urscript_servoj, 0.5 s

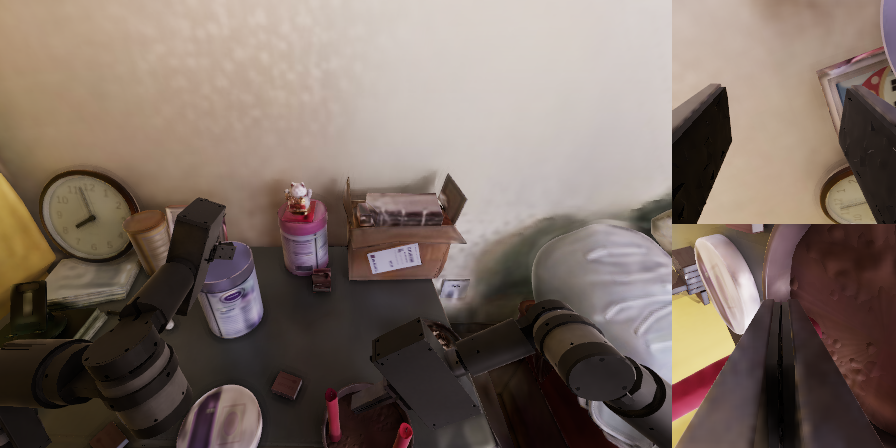R joints 137 -77 39 108 72 -73 -95, 370 -41 88, -4 79 -61, -25 -60 -76, 0. L joints 21 79 -10 -113 8 106 33, 598 229 270, 97 10 -21, -23 37 -90, 42. Torso joints 171. Base. Camera 145 0 583, 83 0 -56, 0 -100 0
servoj([2.3983, -1.3445, 0.6736, 1.8800, 1.2494, -1.2733, -1.6628]) # right
rq_move(255) # right
servoj([0.3624, 1.3779, -0.1757, -1.9743, 0.1387, 1.8536, 0.5822]) # left
rq_move(129) # left
set_torso([0.171])
set_base([0.000, 0.000, 0.0000])

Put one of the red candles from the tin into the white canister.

servoj([0.2451, 1.4553, -0.3178, -1.9743, -0.1338, 1.8380, 0.3557]) # left
rq_move(130) # left
